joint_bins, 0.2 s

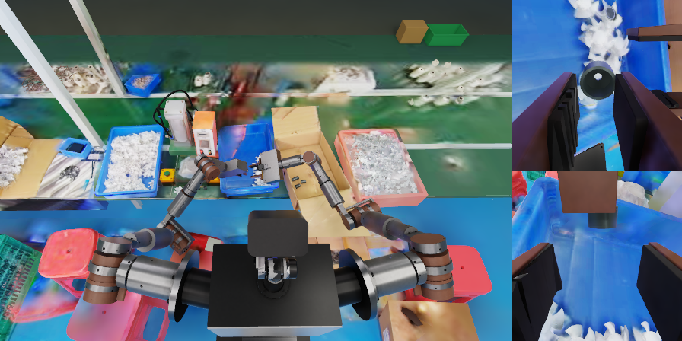R joints -54 91 80 -59 62 70 -93, 547 47 144, 8 86 -51, 95 9 31, 43. L joints -115 -95 120 -103 -18 89 -50, 533 98 155, 31 -52 -80, -9 -85 52, 19. Camera -189 49 1273, 55 -1 -84, -1 -100 1

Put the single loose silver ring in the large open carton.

128 128 128 128 128 128 128 156 128 128 128 128 127 128 129 43
